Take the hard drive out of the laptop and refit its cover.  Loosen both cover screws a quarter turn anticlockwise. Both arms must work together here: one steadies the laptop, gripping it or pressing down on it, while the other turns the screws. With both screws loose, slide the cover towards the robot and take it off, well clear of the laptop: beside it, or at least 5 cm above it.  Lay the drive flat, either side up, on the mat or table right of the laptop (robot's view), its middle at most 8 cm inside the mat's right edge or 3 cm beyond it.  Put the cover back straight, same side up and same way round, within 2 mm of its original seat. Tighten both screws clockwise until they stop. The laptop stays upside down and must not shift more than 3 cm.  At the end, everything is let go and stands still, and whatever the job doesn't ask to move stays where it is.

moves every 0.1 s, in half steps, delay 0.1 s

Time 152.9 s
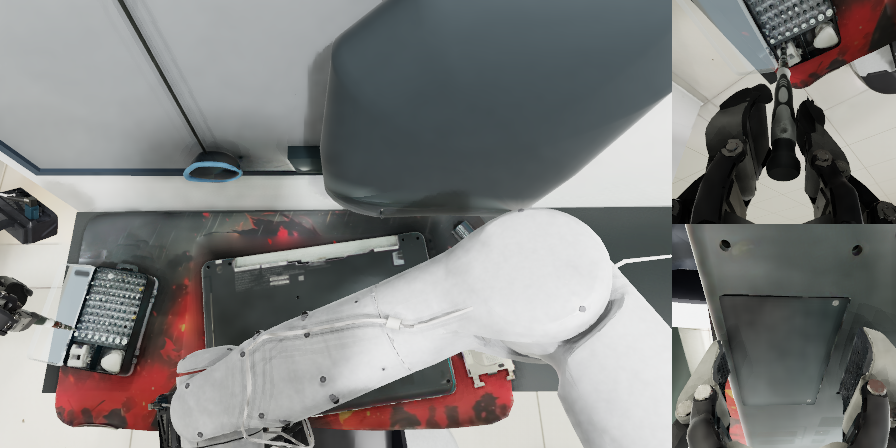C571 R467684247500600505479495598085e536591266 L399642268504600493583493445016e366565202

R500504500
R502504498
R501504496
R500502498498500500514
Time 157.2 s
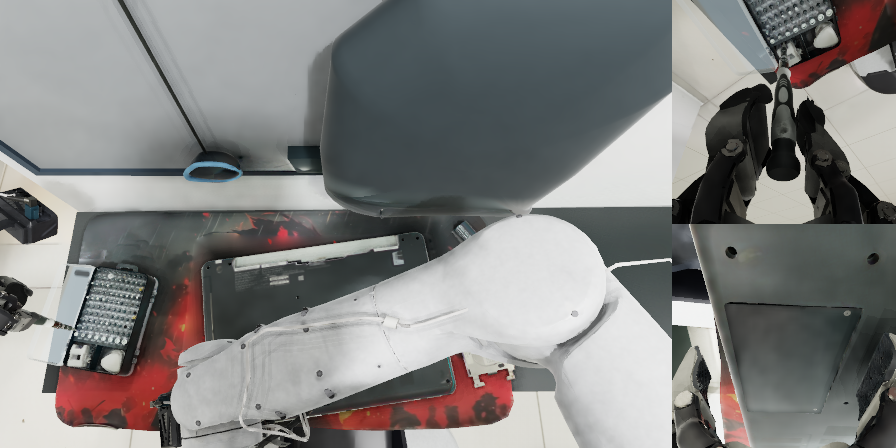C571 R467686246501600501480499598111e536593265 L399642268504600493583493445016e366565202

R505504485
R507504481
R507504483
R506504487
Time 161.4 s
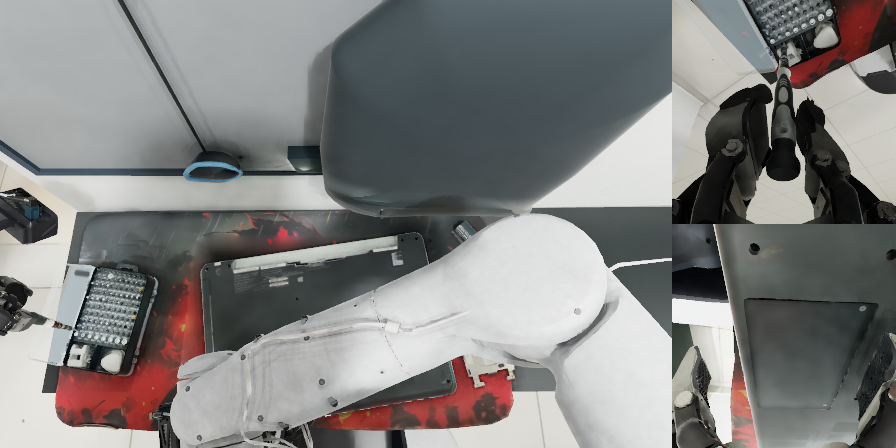C571 R467685243501600500479500598111e536592266 L399642268504600493583493445016e366565202

R500480500500502500479
R500490498500502500479
R499496494500502500466
R499498492500502500477
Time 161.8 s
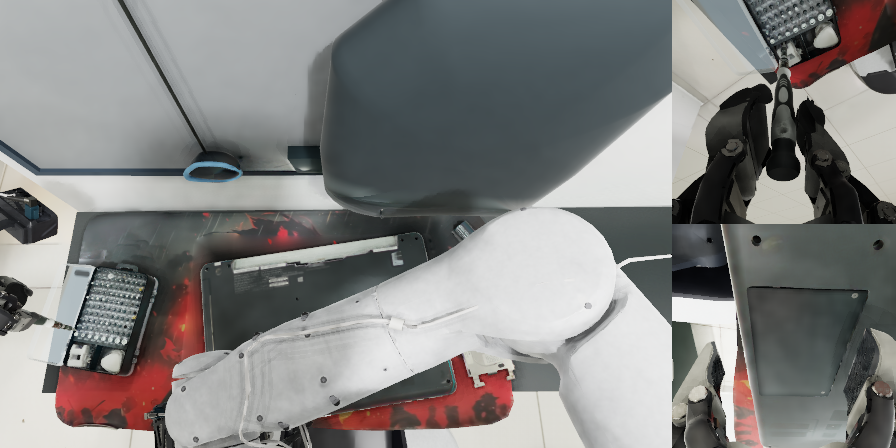C571 R467682243501600501480500598083e536591266 L399642268504600493583493445016e366565202

R498498490500502500466
R500498490498502500477
R500498490498502500466
R501496492500502500477
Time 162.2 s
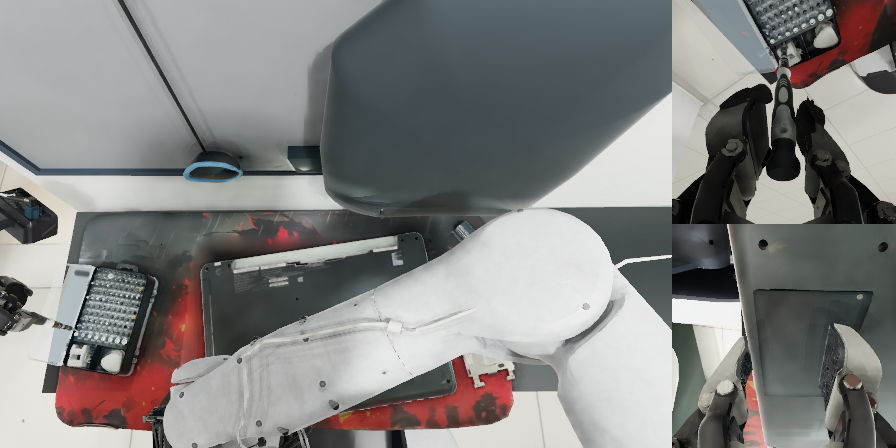C571 R467681241501600500481500598047e536591266 L399642268504600493583493445016e366565202

R499496492500502500467
R499498492500502500478
R499502494500502500485
R501506494
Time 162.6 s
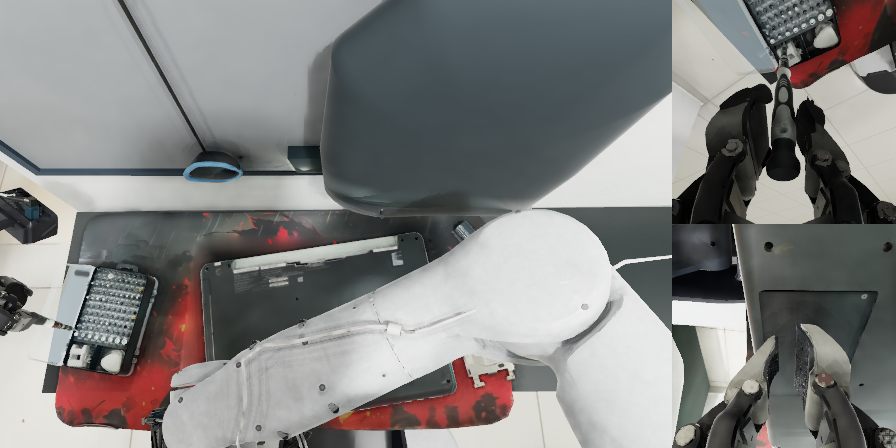C571 R467681240500600501483499599008e535591266 L399642268504600493583493445016e366565202

R501508496
R500512498e496498499
R500508500
hold
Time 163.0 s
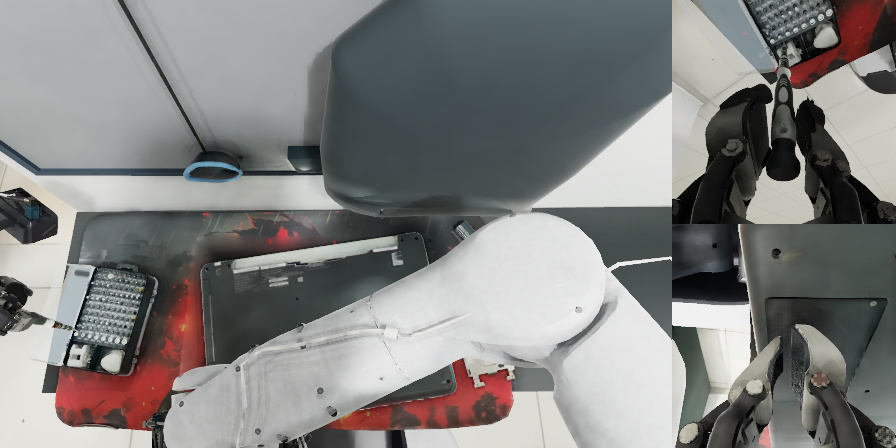C571 R467683239500600500483500599005e535591265 L399642268504600493583493445016e366565202

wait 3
R500502502
R502504502
R502506502
R502506500
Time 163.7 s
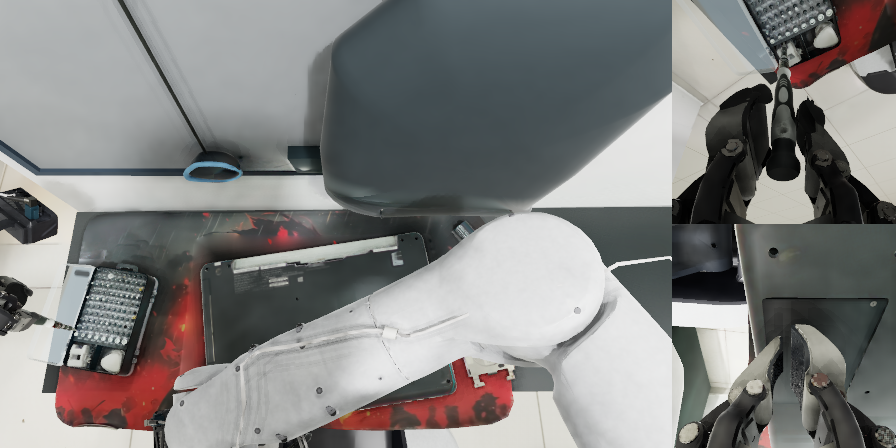C571 R467684240501600501483499599005e535591265 L399642268504600493583493445016e366565202

R502504500
R502504502
R502502502
R504502501
R505502503
R507502503
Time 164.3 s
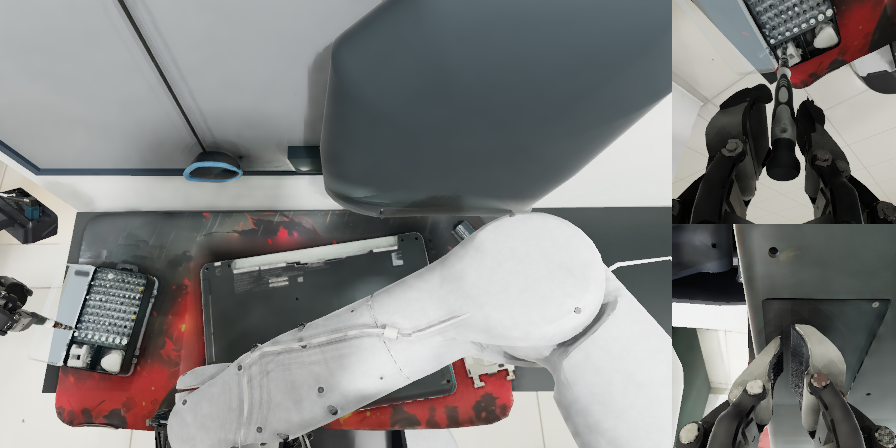C571 R467684240500600500483500599005e535591266 L399642268504600493583493445016e366565202

R505502503
R504502501
R504502501
R502502502
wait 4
R502502502
R502504502
R504504501
R504504501
R507502503
R509502503
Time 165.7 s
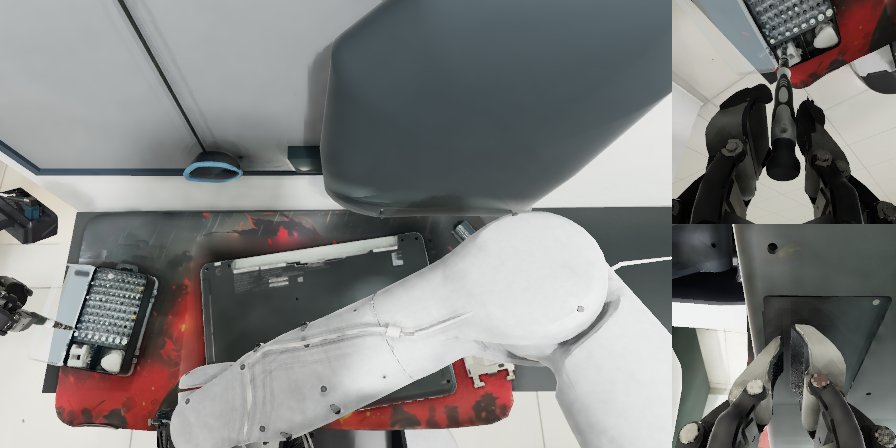C571 R468684240500600500483500599004e536591266 L399642268504600493583493445016e366565202

R509504503
R507504503
R507502503
R507502503
R506502501
R504504501
R504504501
R504502501
R504502501
R504502501
R504502501
R504502501
R504502501
R504502501
R504502501
R504500501
R502496502
R502494500
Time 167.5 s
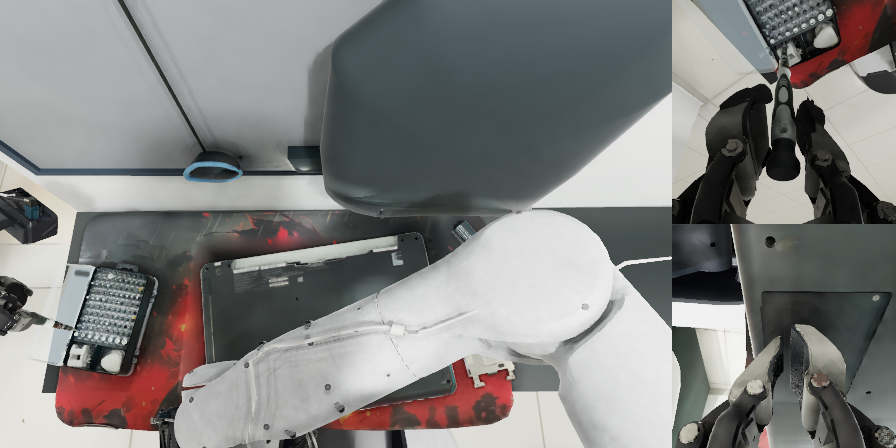C571 R468684240500600501483499599004e536591266 L399642268504600493583493445016e366565202

R500490498
R499490494500500502505
R499492492500500502505
R499494492502500502511
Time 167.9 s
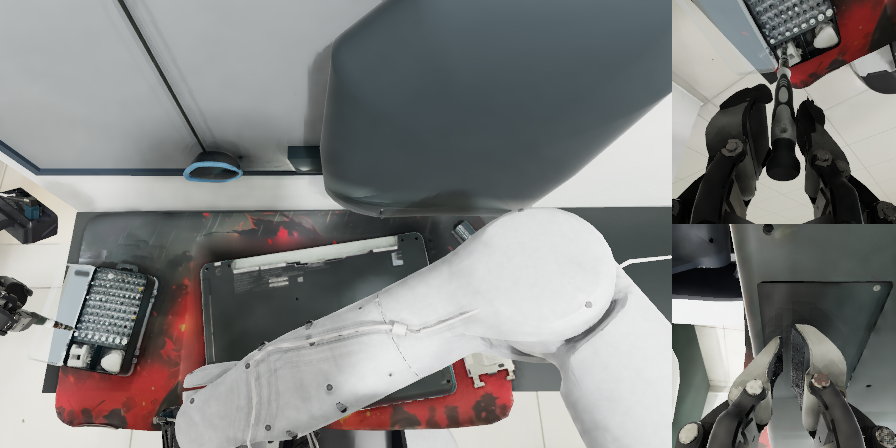C571 R470683240501600501483499599008e537591266 L399642268504600493583493445016e366565202

R501494492504500501509
R501496492502498502509
R499498492
R497502494
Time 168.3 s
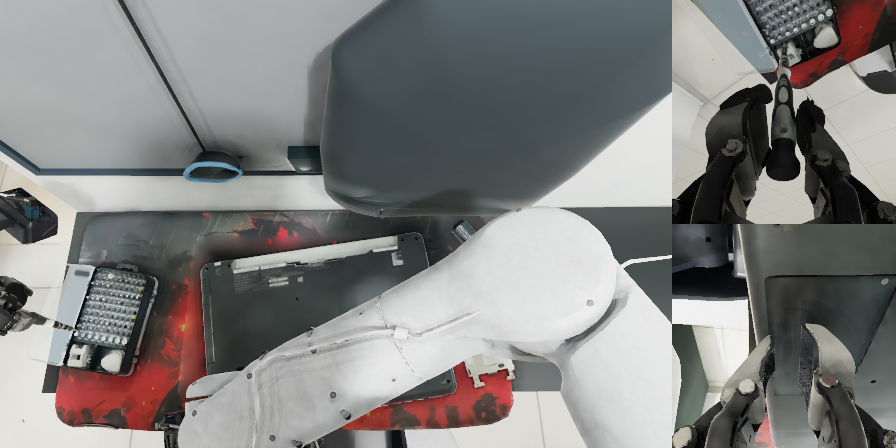C571 R471683240501600503483497599019e536591266 L399642268504600493583493445016e366565202

R495502495
R495500497
R495500497
R495500497
R495500497
R495500497
R495500497
R497500496
R497498496
R497498496
R497500496
R497500496
R497498496
R497498496
R497500496500500502540
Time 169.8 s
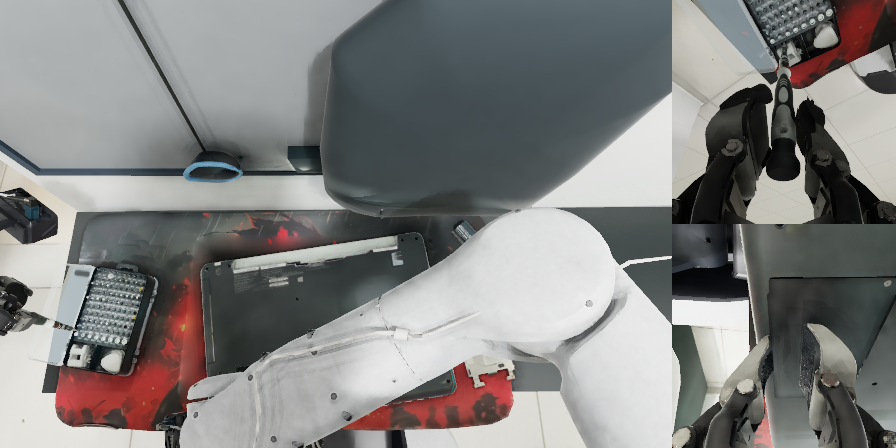C571 R470684239501600503483497599019e536591266 L399642268504600493583493445016e366565202

R497500496500500502540
R499500494500500500540
R498498500500500500540
R500498500500500500540
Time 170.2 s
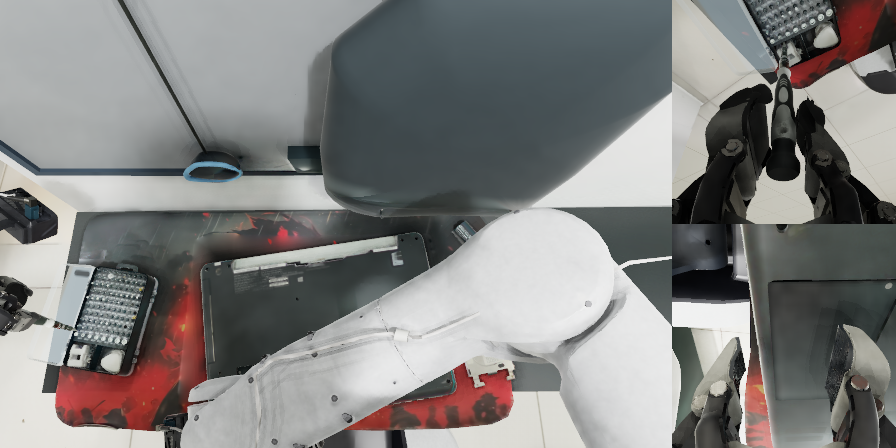C571 R470684239500600504483496598076e536591266 L399642268504600493583493445016e366565202

R500498500500500500529
R500498500500500500513
hold
hold
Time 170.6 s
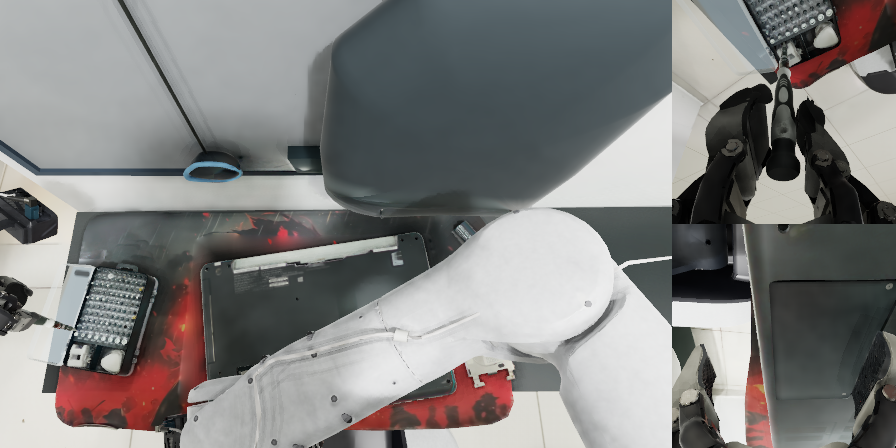C571 R470684239500600504483496598104e536591266 L399642268504600493583493445016e366565202

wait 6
R500486502
R500474502
R519464515500500502460
R537460528499500504460
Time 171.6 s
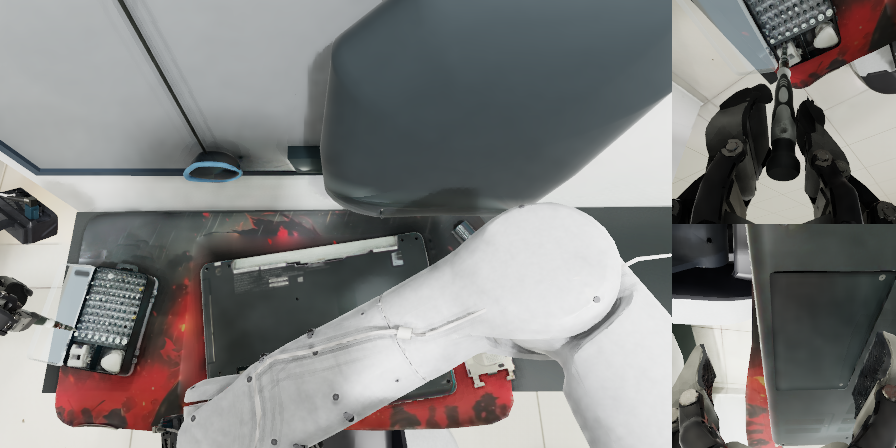C571 R471679240499600503483497598093e540589268 L399642268504600493583493445016e366565202

R531474527497500517463
R513488516495500531482
R507498507494500536489
R509502505494502536495
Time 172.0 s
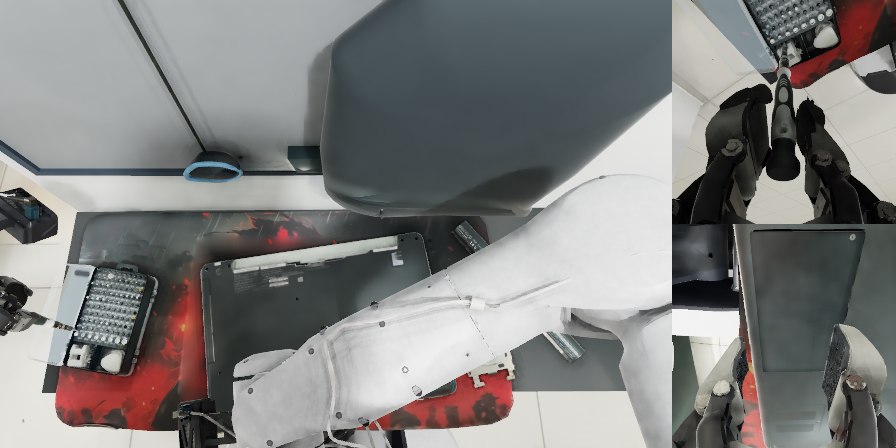C571 R475676243484599501483496599056e553586271 L399642268504600493583493445016e366565202

R508504501494502534493
R508504499492500534495
R506504501493500532493 L531502501
R509506503494502525500 L559504502
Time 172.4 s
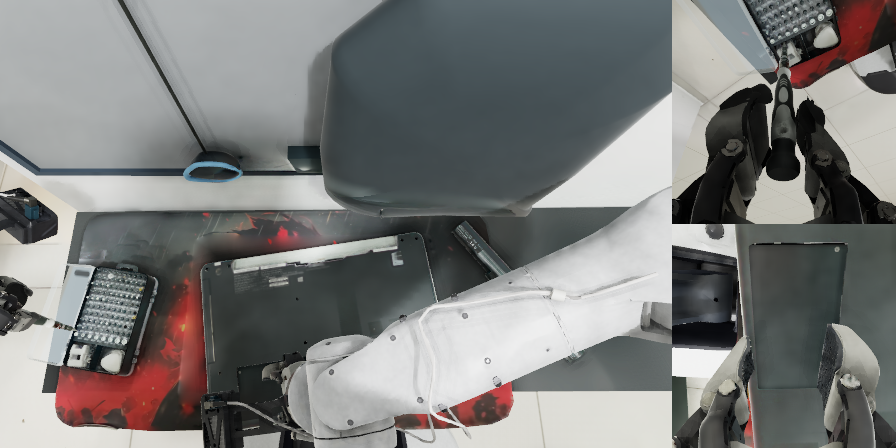C571 R475675245460591497484496599048e569589270 L400642268504600493583493445016e366564203

R506506499496500523500 L573508497
R506504499496500523495 L572508496
R506504499494500523500e554524474 L574508495
R506506499494500523500e552524473 L573508497
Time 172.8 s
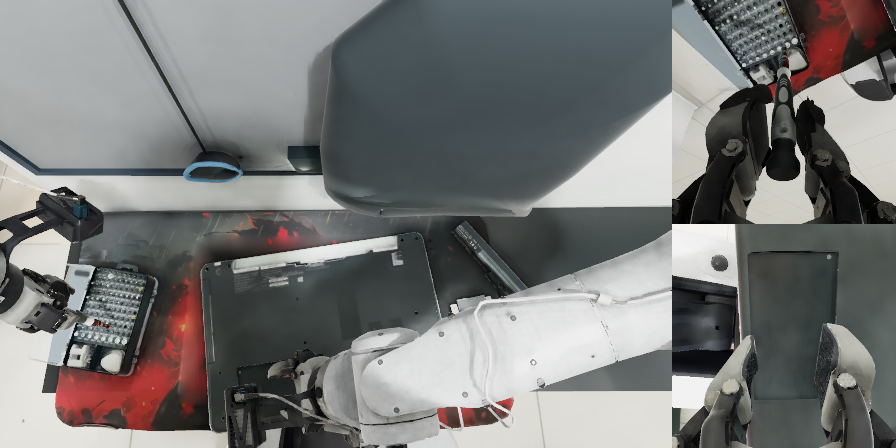C571 R475675245442581494485497599041e582592266 L415644268505600494584493446016e367559213

R504504501494502523500 L572510496500506500490
R507506503494502525500 L572510494500508500490e517494560
R507506503496502521500 L561508491498506500490e515500552
R509510503494502525492 L565508487498512500490
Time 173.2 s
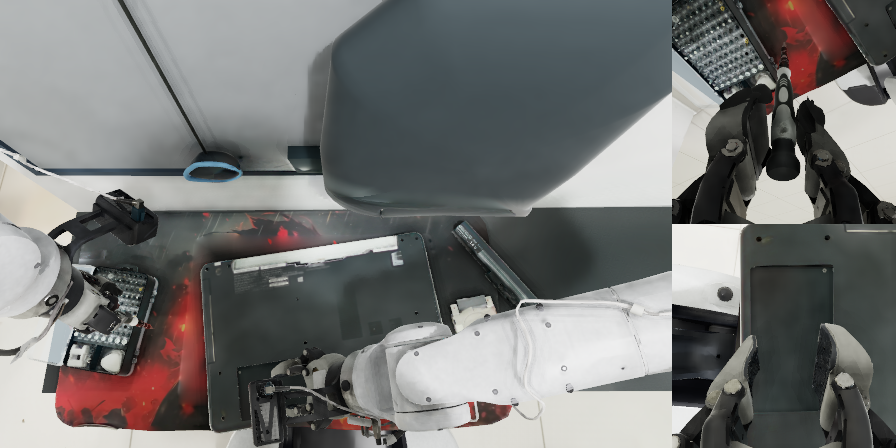C571 R475675245430571492486497599041e590595261 L427645268504600494582493443016e369556223

R504506501493500532492 L569510486500518500490
R511512502495502517495 L545506488500512500490
R507510503495500519495e522524474 L536506484500516500490
R502502502495500531500e521532468 L543508478500526500490
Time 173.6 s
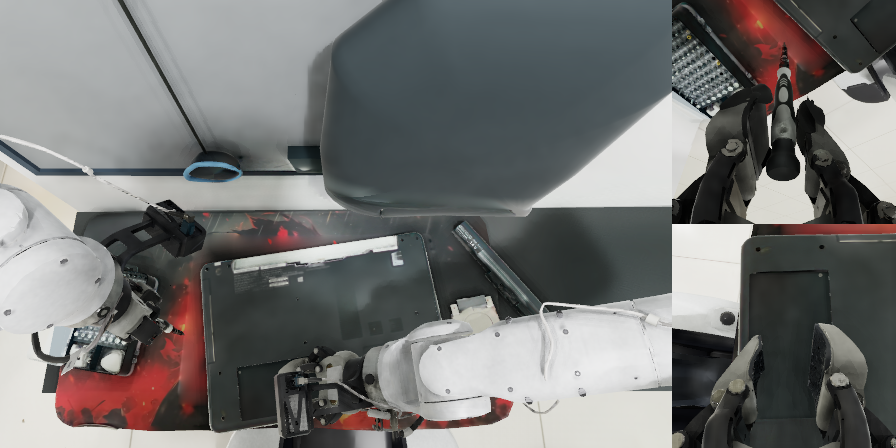C571 R475674245417554488485498599032e595599256 L439647266503600494576493436016e374555234

R507510507494504534493 L548510471500536500490
R507508503492502534495 L544510470500538500490
R507510503492500534493 L541510468500538500490
R507510503494500534495 L541510466498538500490
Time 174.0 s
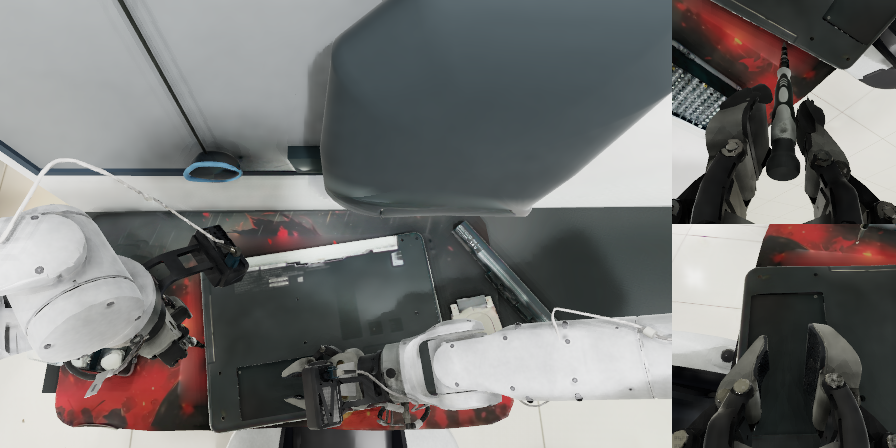C571 R476674247405530487487500599024e597605251 L447648261502600493557494418016e379554242

R504514501496500525500 L539510467498538500490
R504516499496500515500 L537510469500536498490
R502510500499500506500e496518487 L525506479500522498490
R500508500e500512490 L519506482500518500490
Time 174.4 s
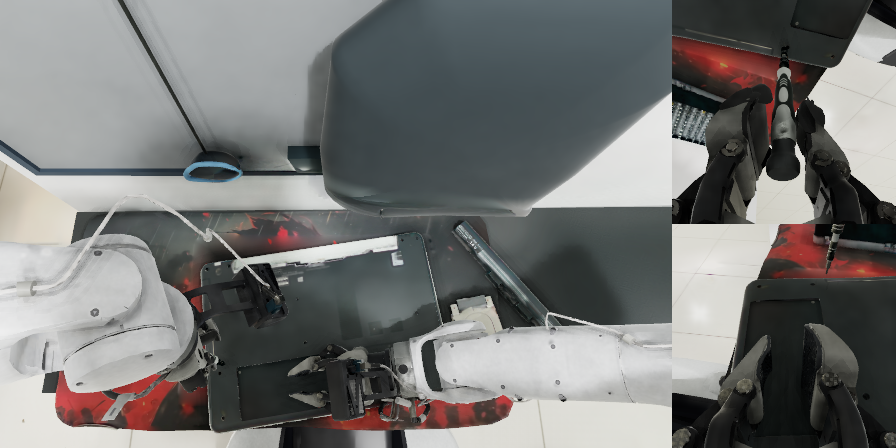C571 R476676247402517487487500599021e595609249 L453650256500600493539493408016e384554248

R500508500 L520506484500520500490
R502510500 L519506482500520500490
R500506498 L512504490500510500490
R498506498 L509508492500506500490
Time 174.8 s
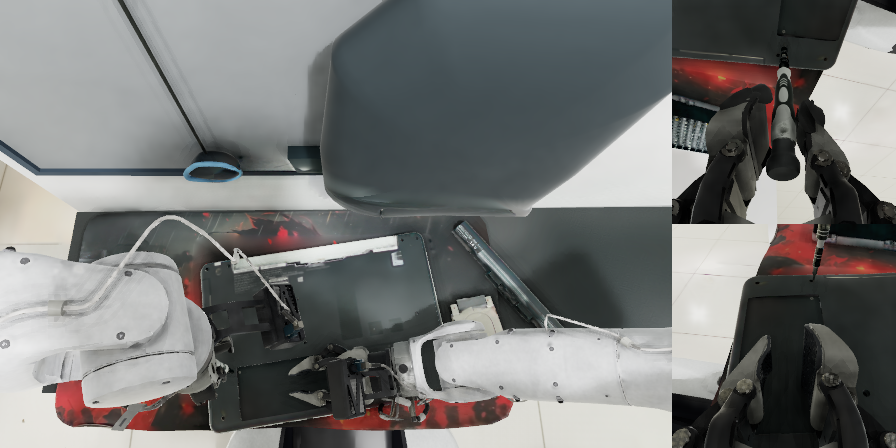C571 R477677248402517487487500599021e595610248 L457651253499600493528494404016e387554252

R500506500 L507510495500506500490
R500508500 L505512493
R500508500 L501512496
R502510502 L500514500
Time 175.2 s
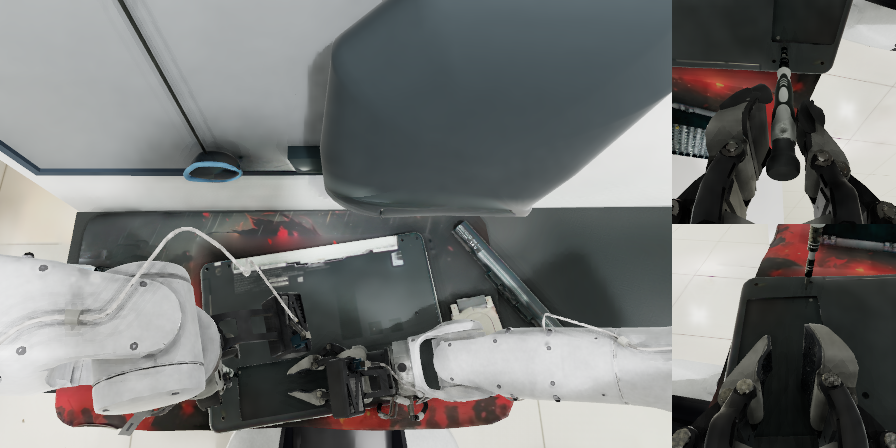C571 R476677248402516487487500599021e595611248 L458653252499600493525494403016e389555254

R502510502 L500514502
R502510502 L500510500
R504510499 L500504500
R504510499
